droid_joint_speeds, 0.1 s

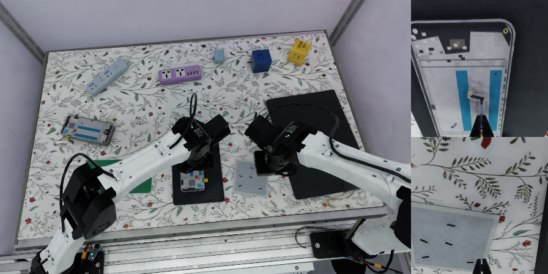R joints 42 101 67 -57 -1 41, 226 -196 51, -1 0 -100, 0 -100 0, 2. L joints -56 137 118 -72 0 -54, 262 19 29, -1 1 -100, -2 -100 -1, 2. Camera 62 1 790, 36 -2 -93, -8 -100 0

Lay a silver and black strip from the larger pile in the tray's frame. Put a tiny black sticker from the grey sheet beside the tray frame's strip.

[0.01, 0.03, 0.00, 0.01, 0.05, -0.03, 0.99, 0.00, 0.00, 0.00, 0.00, 0.00, 0.00, 1.00]
